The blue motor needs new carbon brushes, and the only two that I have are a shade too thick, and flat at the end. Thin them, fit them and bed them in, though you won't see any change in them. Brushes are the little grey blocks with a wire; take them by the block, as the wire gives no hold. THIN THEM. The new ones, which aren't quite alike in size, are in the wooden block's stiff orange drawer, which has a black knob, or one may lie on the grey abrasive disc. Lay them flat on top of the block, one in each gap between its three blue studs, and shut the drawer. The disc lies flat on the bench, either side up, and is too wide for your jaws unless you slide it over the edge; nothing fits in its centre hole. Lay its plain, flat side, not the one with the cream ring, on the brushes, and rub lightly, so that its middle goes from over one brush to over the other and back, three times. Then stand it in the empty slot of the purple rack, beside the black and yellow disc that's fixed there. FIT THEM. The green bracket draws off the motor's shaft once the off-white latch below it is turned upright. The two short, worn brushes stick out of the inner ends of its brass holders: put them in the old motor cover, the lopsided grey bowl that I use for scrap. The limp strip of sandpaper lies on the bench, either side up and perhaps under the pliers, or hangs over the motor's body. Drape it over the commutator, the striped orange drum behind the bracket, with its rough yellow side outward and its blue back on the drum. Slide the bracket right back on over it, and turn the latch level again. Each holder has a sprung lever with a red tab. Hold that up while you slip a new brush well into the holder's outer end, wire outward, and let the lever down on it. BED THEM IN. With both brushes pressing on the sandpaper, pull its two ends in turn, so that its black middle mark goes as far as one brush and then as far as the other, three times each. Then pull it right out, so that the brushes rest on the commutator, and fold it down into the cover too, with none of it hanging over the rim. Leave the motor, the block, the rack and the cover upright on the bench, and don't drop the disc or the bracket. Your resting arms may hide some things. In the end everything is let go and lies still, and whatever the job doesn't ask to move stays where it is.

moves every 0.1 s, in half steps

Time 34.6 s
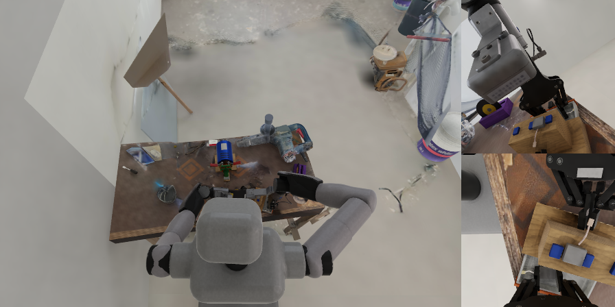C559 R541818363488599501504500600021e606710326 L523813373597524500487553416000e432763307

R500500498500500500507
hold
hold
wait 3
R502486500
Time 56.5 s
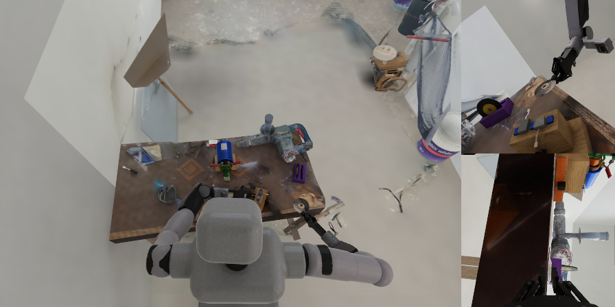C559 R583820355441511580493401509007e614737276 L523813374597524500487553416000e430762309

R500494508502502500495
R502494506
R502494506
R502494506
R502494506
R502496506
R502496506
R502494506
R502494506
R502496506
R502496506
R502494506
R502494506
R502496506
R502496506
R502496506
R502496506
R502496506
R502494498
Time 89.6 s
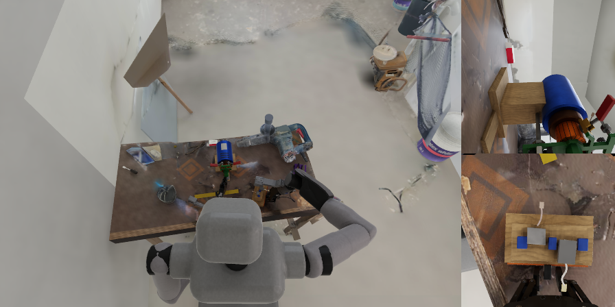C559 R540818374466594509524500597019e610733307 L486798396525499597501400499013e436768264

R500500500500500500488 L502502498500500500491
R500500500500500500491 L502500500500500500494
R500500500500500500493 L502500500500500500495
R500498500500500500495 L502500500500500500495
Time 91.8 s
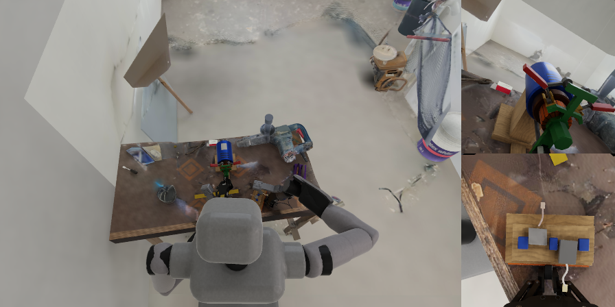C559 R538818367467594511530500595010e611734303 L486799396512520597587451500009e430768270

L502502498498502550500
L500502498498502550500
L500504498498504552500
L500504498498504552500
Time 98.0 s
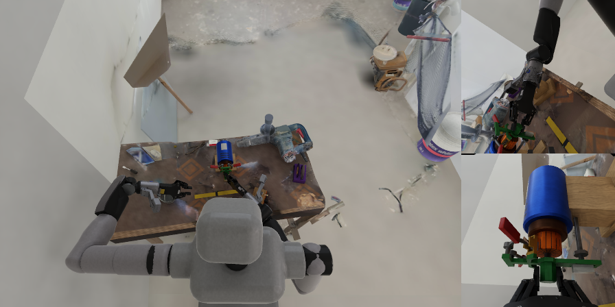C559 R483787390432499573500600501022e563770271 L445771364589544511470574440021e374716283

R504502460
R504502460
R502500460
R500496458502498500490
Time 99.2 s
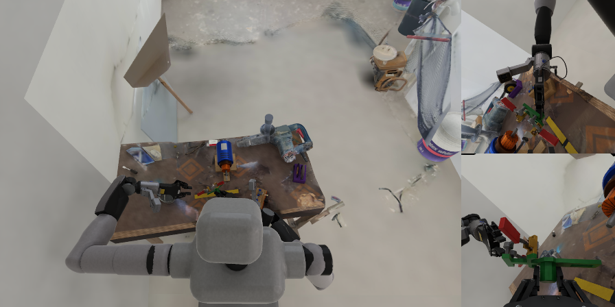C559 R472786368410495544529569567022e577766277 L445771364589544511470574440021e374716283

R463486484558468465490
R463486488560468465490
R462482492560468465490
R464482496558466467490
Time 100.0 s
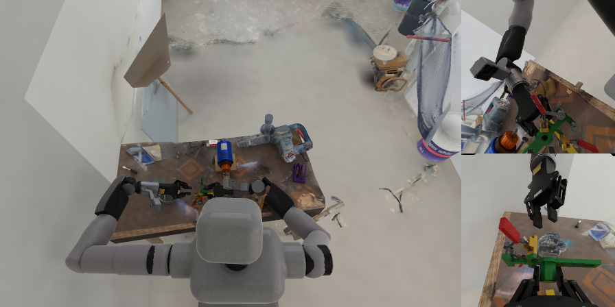C559 R458782368402520500497484599022e578759308 L445771364589544511470574440021e374717283

R491482516510496498490
R498496502
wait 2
L516508499
L534516500502498502500
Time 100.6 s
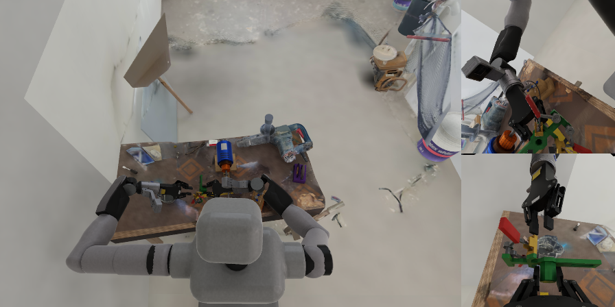C559 R457781369402520500496482598022e577759310 L446772364589545511470574440021e375717283

L540514502
L536510502
L532510503
L532510501
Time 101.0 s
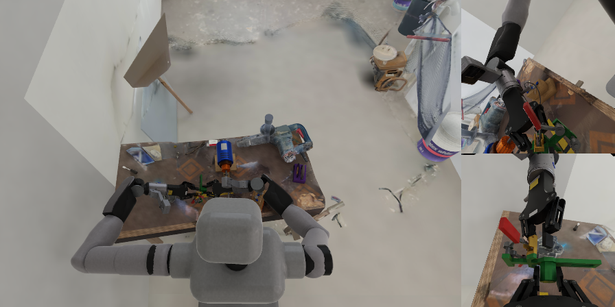C559 R457780369402520500496482598022e577759310 L453776364588546512470574440021e376721284

L520506501500502498492
L508498500500500498492
L500498502500500500488
L500500500500500500490
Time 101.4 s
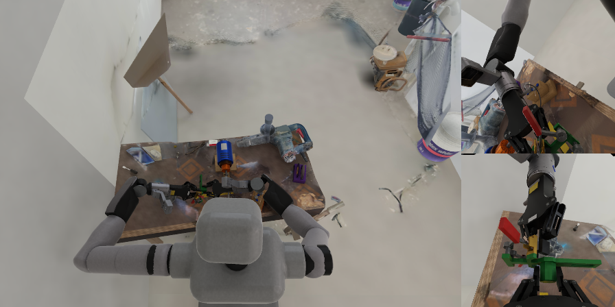C559 R457780369402520500496482598022e577759310 L455776364589545511470574441008e377723284

L500498500500500500492
hold
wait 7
L496506510
L493512520
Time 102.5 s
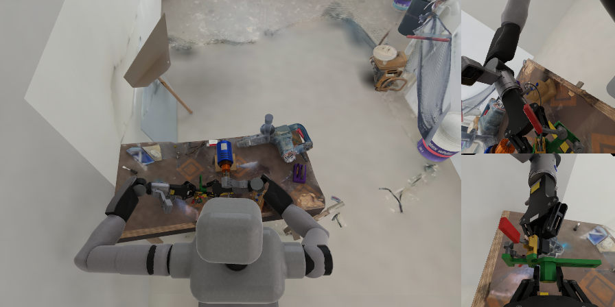C559 R457781369402520500496482598022e577759310 L455776365588545511469574441004e377723285

L491514528
L491512528
L467494515
L446478502
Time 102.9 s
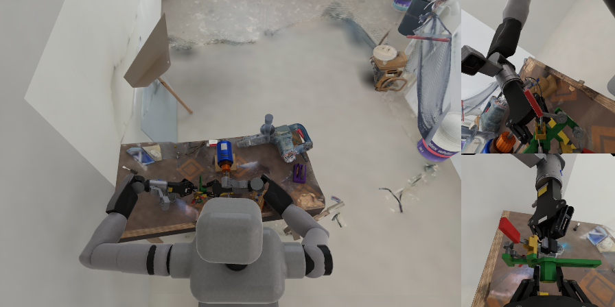C559 R457780369402520500496482598022e577759310 L450777368589544511470575441004e378726287

L422500504499498522498
L415524510496498542498
L417536514494500552498
L421544518493500558498e499494514
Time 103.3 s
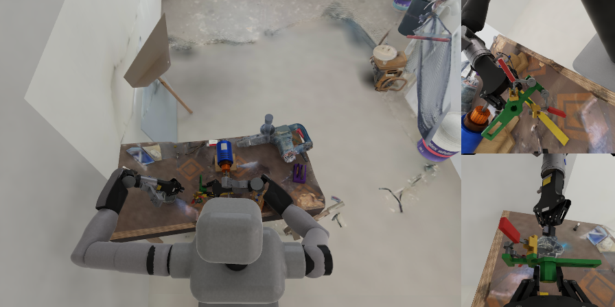C559 R457780369402520500496482598022e577759310 L432784370570571508449558437004e376719288

L425544521495500558498
L431542523495500556498
L431544521495502556498
L433546521496502554498
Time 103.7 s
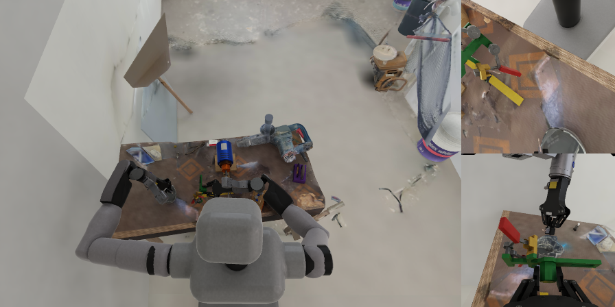C559 R457780369402520500496482598022e577759310 L415793373537593505431531435004e377721292

L455548518496500540498e509504532
L475550513497500526498e507500528
L484548505497500514498
L498544504
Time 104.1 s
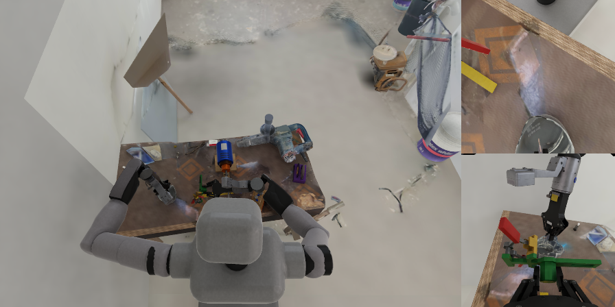C559 R457780369402520500496482598022e577759310 L407804375516599503425513435004e379722297

L502546500
L504548498
L504548498e505502512
L504548498e503500512
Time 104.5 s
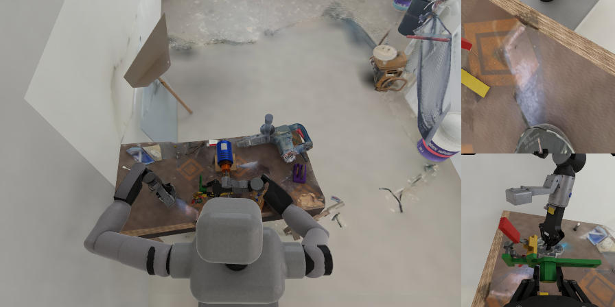C559 R457780369402520500496482598022e577759310 L408812375517599502426514435004e380725299

L498528500
L502508500
L504500502500500498514
L502500502502500498511
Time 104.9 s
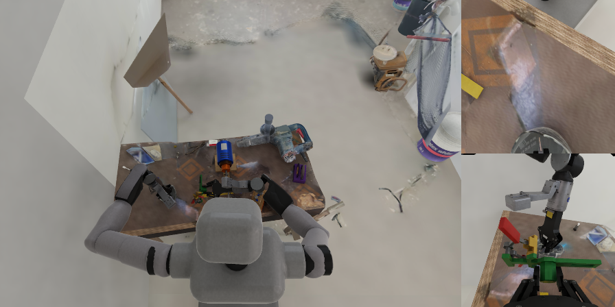C559 R457780369402520500496482598022e577759310 L408815375516599502426514435009e380725299

L502500504502500500507
hold
hold
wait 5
L500464500
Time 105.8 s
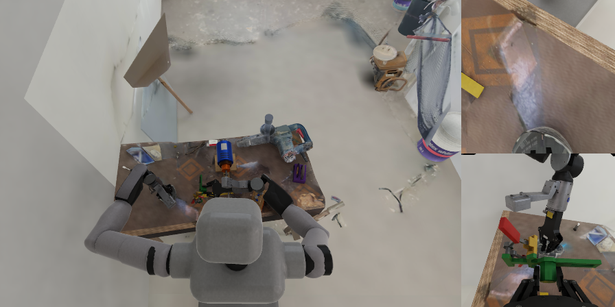C559 R457780369402520500496482598022e577759310 L408815375516599502426514435013e380725299

L500426500
L506406500492488492507
L516408495483474483507
L524430493475458475500
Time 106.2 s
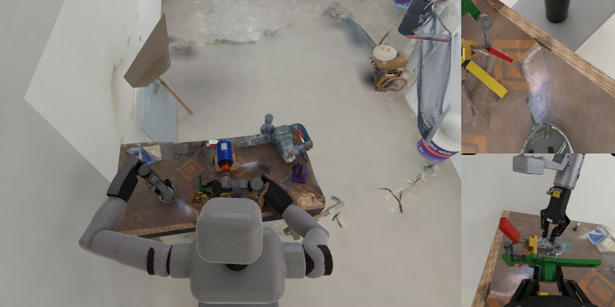C559 R457780369402520500496482598022e577759310 L413798373527596495437514424019e378719299

L531450487467448468500e489444516
L523462483463446468500
L523462487465446470500
L525464485463446470500
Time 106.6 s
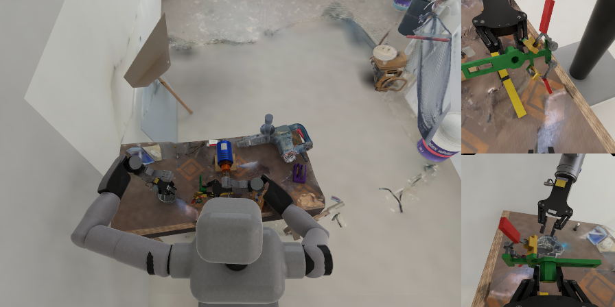C559 R457780369402520500496482598022e577759310 L421790369551585487469504405020e377710301

L529464483463446468500
L529466483464446466500
L531468479464446466500
L531470477462446466500
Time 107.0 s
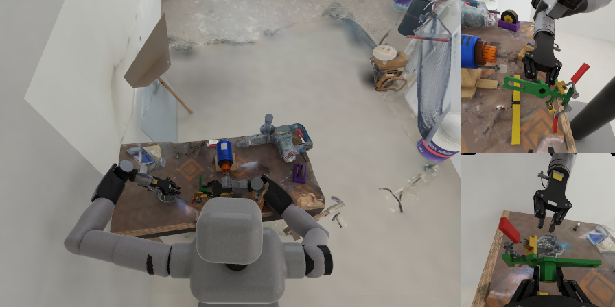C559 R457780369402520500496482598022e577759310 L430780366576565493507480402020e375708296

L533468477462446466500
L541480480465452470500
L547490480469460475500
L549508486483480487500
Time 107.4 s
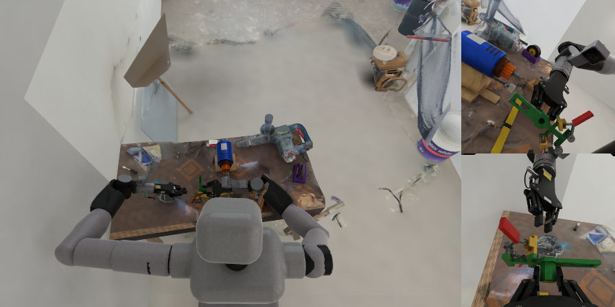C559 R457780369402520500496482598022e577759310 L440774364589545509532452418020e373704287

L546524494494494498500
L530514499
L510504496
hold
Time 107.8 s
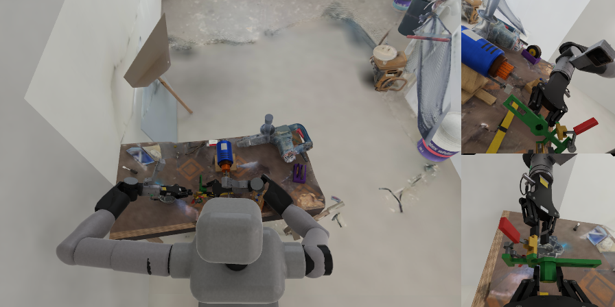C559 R457780369402520500496482598022e577759310 L446777363589544510534450420020e373705288

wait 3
L508508502
L520514503
L528514501
L528512499
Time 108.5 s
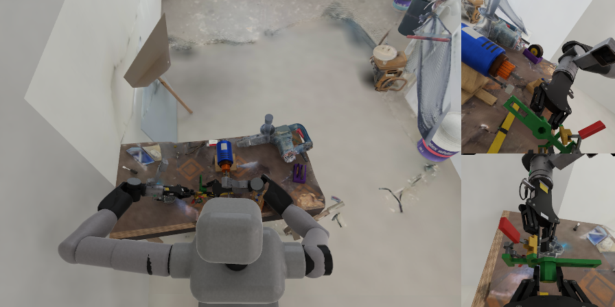C559 R457780369402520500496482598022e577759310 L449779364589545511535450421020e373706289

L526510501
L526510501
L518506501500502500492
L508502498500502500492
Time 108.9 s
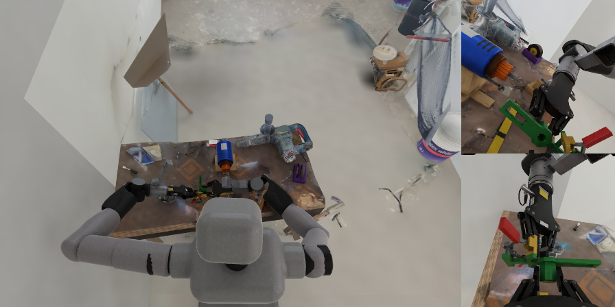C559 R457780369402520500496482598022e577759310 L452781364589544510534450420016e374708291

L502500500500502500488
L502500500500500500490
L500500500502500500493
L500502500
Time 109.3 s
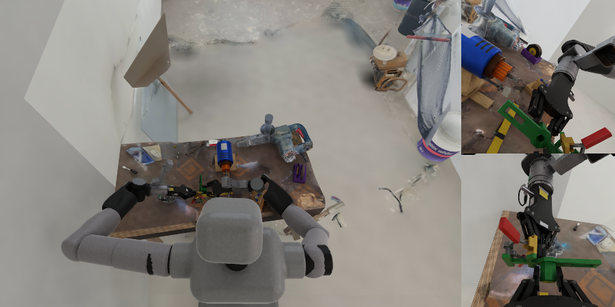C559 R457780369402520500496482598022e577759310 L453781364589544510534450420004e374708291

hold
hold
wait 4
L504492508
L507482514
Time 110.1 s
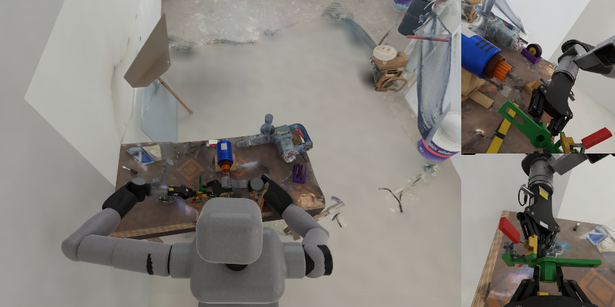C559 R457780369402520500496482598022e577759310 L453781364589544510534450420005e374708291

L509474518
L511472523
L481470511
L450466500500500500497
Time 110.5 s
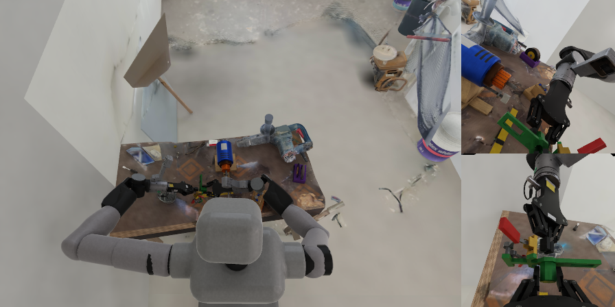C559 R457780369402520500496482598022e577759310 L453776366589544509533450420005e374708291

L422494506497498522497
L415522514496498540497
L421532520498500550497
L421542522495500556497
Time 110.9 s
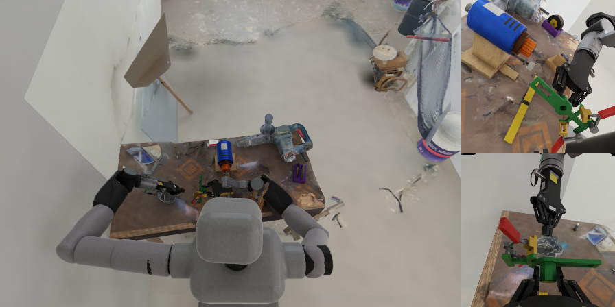C559 R457780369402520500496482598022e577759310 L433782368571570507548459422005e373704289

L427542525495500556497
L433544523495500556497
L433546523496500554497
L435546521496502554497
